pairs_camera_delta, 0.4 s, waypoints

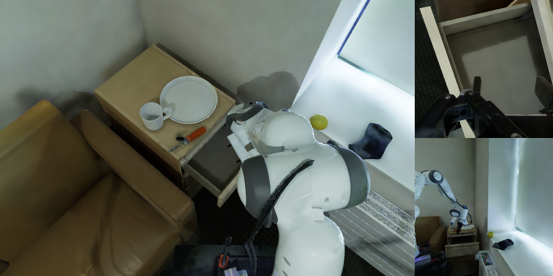R 107 62 1170, -42 35 84, -49 -86 11, 66. Camera 1330, 0 -45 -89

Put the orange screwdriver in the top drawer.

position x=-153 y=-102 z=+18 rotation rx=-2.2 ry=+18.8 rz=-15.7 grip=-3
